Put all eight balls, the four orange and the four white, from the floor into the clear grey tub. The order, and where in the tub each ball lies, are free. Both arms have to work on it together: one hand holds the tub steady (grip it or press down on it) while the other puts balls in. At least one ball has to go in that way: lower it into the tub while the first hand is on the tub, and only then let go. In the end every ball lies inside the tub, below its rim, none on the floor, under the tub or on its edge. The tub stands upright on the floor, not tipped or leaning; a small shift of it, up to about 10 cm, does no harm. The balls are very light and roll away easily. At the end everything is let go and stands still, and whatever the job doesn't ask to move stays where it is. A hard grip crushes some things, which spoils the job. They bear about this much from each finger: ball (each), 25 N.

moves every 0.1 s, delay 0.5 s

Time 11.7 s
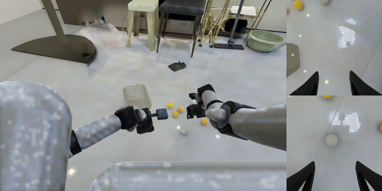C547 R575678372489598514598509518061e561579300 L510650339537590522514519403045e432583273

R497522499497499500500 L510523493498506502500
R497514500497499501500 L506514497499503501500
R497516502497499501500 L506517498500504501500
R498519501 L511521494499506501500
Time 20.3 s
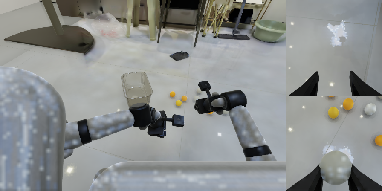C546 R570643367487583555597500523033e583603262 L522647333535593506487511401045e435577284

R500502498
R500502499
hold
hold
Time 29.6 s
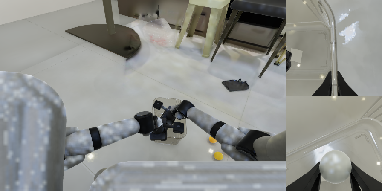C546 R522680368464591522552500585052e568591287 L520662333535594504485510402007e436585283

R503486499
R506472497
R505477497
R508478497
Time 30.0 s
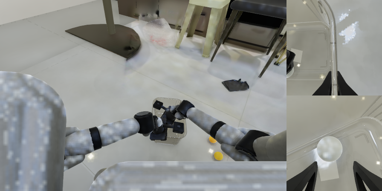C546 R523681368465591522552500585053e569591287 L520662333535594504485510402007e436585283

R507473493
R505465493
R505476497
R510479495499503500507
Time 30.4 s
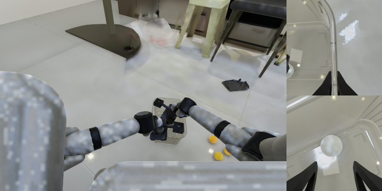C546 R523673368464590523553499585053e574590286 L520662333535594504485510402007e436585283

R514476489498506500507
R517469490500507500500
R514482494500505499500
R520493489498507499500
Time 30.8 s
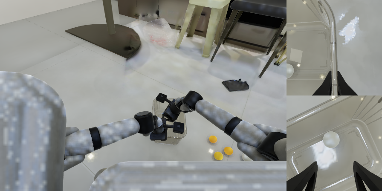C546 R526663367464591523553499585053e580588284 L520662333535594504485510402007e436585283

R528496483497510499500
R532494483498511499500
R532500482498511499500
R531505480498511499500
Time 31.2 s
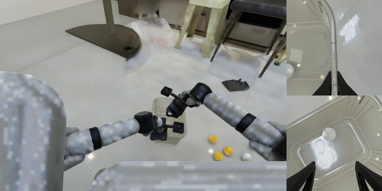C546 R531652365466591525558499581059e586585281 L520662333535594504485510402007e436585283

R531508479497511499500
R531510479497511500500
R531510480498511500500
R530511480498510499500
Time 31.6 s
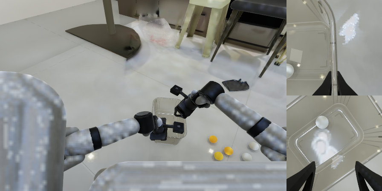C546 R541648361471591528569500572059e591586275 L520662333535594504485510402007e436585283

R528515479497510499500e505506479
R528516481497511499500
R528516483498511499500
R526518482498511500500
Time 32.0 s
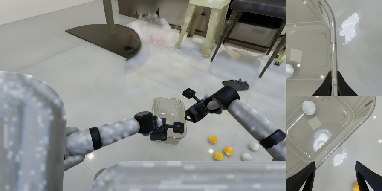C546 R557649354477592532581500558059e595590265 L520662333535594504485510402007e436585283

R524522481498511500500
R523522483498510500500
R521523485498507501500
R522523486498505501500
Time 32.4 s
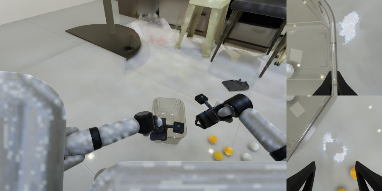C546 R568654349483593533588500547059e596593258 L520662333535594504485510402007e436585283

R520520487499504501500
R515516488499503501500
R510515491
R507514493e505497499
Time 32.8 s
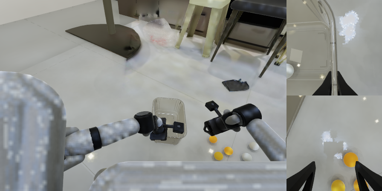C546 R579660343489594533594499534059e595596250 L520662333535594504485510402007e436585283

R506512494e505496500
R506511495
R503511495
R503511494
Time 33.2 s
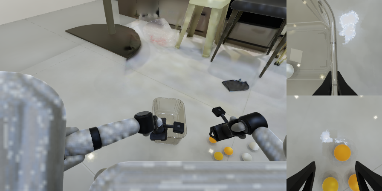C546 R587667340491594534596499528059e595596246 L520662333535594504485510402007e436585283

R503509495
R503510494
R501509495
R500507495
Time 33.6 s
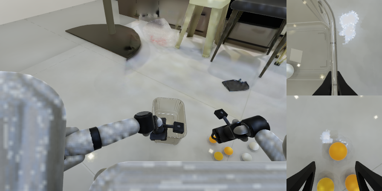C546 R590670339491594534596499528059e596596246 L520662333535594504485510402007e436585283

R498505496
R498504497
R498504497
R498504497
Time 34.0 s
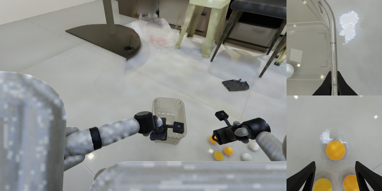C546 R591672339491594534596499528059e596595246 L520662333535594504485510402007e436585283

R499503497
R500502498
R500502499
hold
hold
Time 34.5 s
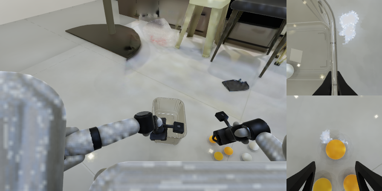C546 R591673338490594533596500528059e596595246 L520662333535594504485510402007e436585283

R500507503
R500515506
R499522507
R497520514
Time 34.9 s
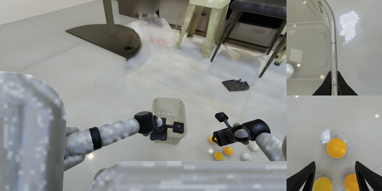C546 R591673338490594533596500528059e596595246 L520662333535594504485510402007e436585283

R497518515
R497516513
R497512511501500500495
R497508509501500500495
R497503507501500501492
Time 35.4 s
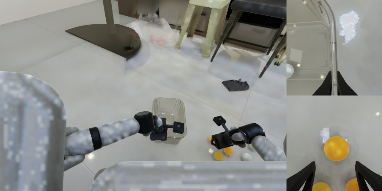C546 R592681337491595531596500529059e595596248 L520662333535594504485510402007e436585283

R498500505500500501492
R499499505500500500492
R498499504501500500492
R498499503501500501492
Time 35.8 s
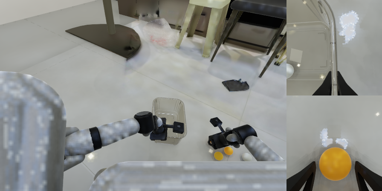C546 R591688340491595531596499529057e592598253 L520662333535594504485510402007e437585283

R498499502500500500492
R499499503500500500492
R499500502501500500492
R499500502501500500492
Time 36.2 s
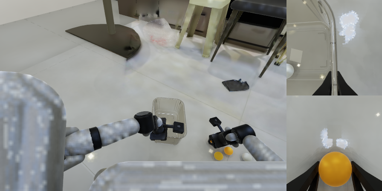C546 R591688341491595531596500529043e591598254 L520662333535594504485510402007e436585283

R500501500500500500495
R500500500500500500495
R497485500500497500506
R493470500501494501500
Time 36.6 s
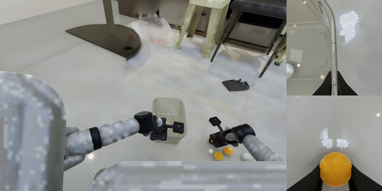C546 R591688342490594532596500529033e591598254 L520662333535594504485510402007e436585283

R481459506501491501500
R476457510501491500500
R480475506500494501500
R492491503
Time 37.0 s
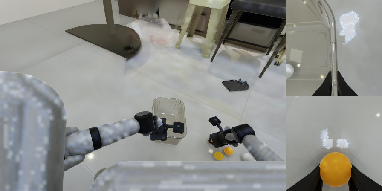C546 R590687342490594532596500529033e592598254 L520662333535594504485510402007e436585283

R503501498
R501503497
R501503497
R501503497
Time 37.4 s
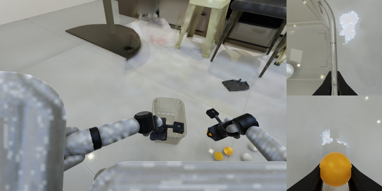C546 R582672345486594532592500539033e596594253 L520662333535594504485510402007e436585283

R501503497
R500502498
R500502499
hold
hold
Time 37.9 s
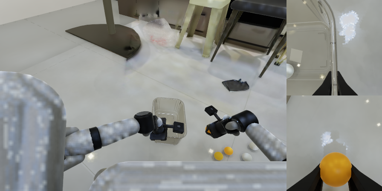C546 R581670346485593533591500541033e597593253 L520662333535594504485510402007e436585283

hold
hold
R490488504500497500500
R480476507500494500500
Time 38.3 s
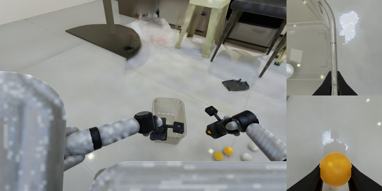C546 R582671345485594532591500540033e597593254 L520662333535594504485510402007e436585283

R465464517502490500500
R460460525503489500500
R463468523502490500500
R469475522503492499500
R470479520503493499500
R469483519502493500500
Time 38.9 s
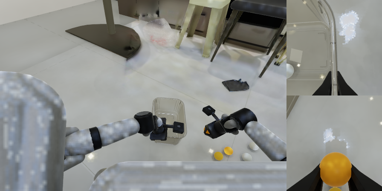C546 R576667345484594529589502545033e597592255 L520662333535594504485510402007e436585283

R468484520501493500500
R470486520501494499500
R468489521502494500500
R467492521502494500500
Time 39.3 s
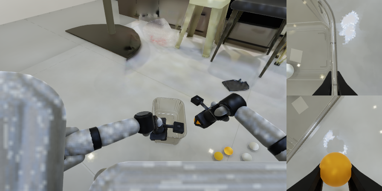C546 R560656352480594527582501558033e596588266 L520662333535594504485510402007e436585283

R467494519502493500500
R467500520502493500500
R468506522502493500500
R469510519502493500500
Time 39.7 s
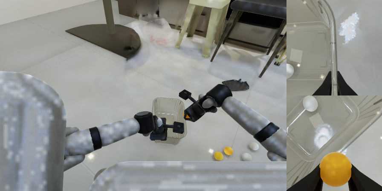C546 R549652357477594525576502564033e592587274 L520662333535594504485510402007e436585283

R474517516502494500500
R482525514502496500500
R487529510501497500500
R488531507
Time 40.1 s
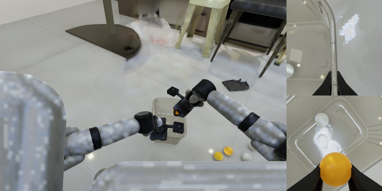C546 R537653363475594522570502571033e586585282 L520662333535594504485510402007e436585283

R488532507
R491523505
R493520504
R495521507
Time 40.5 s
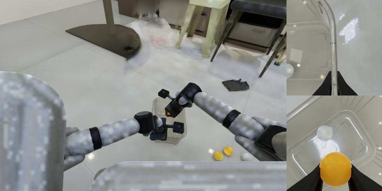C546 R529662367474594521565501576033e577586288 L520662333535594504485510402007e436585283

R496519505
R493515502
R494506504501500501521
R497501504501500500521
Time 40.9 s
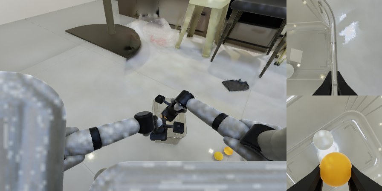C546 R526674370474594521563500577033e569588290 L520662333535594504485510402007e436585283

R499499503501500500514
R499500503
R500500503
R499500503
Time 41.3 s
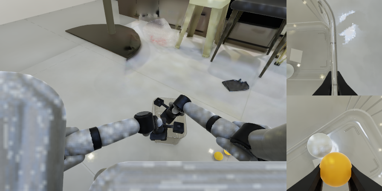C546 R525680370474594521564500577037e565589291 L520662333535594504485510402007e436585283

R499500502
R501484499
R504469497
R508453495
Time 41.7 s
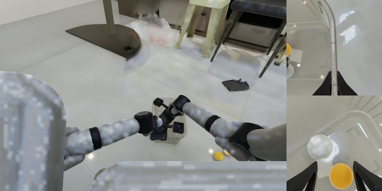C546 R525680370474594521564500577053e565589291 L520662333535594504485510402007e436585283

R513446495
R523446493502505499507
R531452489502510499507
R538473487501512499500
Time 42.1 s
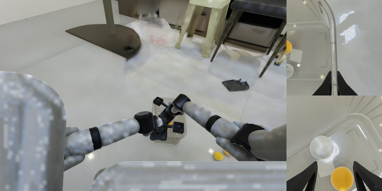C546 R524674370472594521564501577053e568588290 L520662333535594504485510402007e436585283

R539496481499510499500
R534504479499509499500
R534504482500509499500
R533503485500509500500e517504478
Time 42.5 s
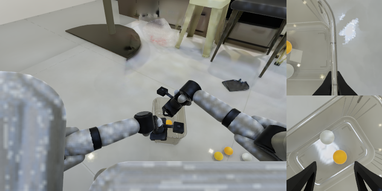C546 R529654368473593524567500574057e579586287 L520662333535594504485510402007e436585283

R534505484499509500500e516502478
R535505484500509499500
R534505484501509499500
R532507482500509500500
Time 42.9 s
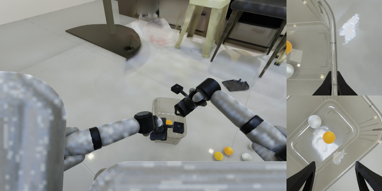C546 R545648362477593529578499562059e588588277 L520662333535594504485510402007e436585283

R532509481499509500500
R533509483500509499500
R531509484500509499500
R530511483500509500500e507502480
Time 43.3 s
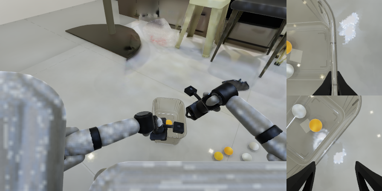C546 R559649358481592533586499551059e593590268 L520662333535594504485510402007e436585283

R530511484500509501500e507500480
R532510485500508500500
R532511486500509499500
R530513484500509500500
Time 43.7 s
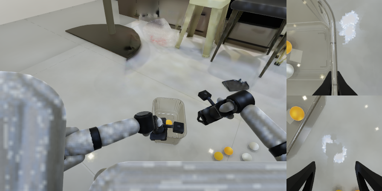C546 R571651353486592535591499540059e596593259 L520662333535594504485510402007e436585283

R530513484500509500500
R531514484499509500500
R531514485500509501500
R531513486500509501500
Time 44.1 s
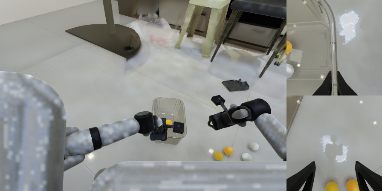C546 R584654348490592538596499528059e597593252 L520662333535594504485510402007e436585283

R529513484500509501500
R529513485500509501500
R529513486500509501500
R528513486500510502500
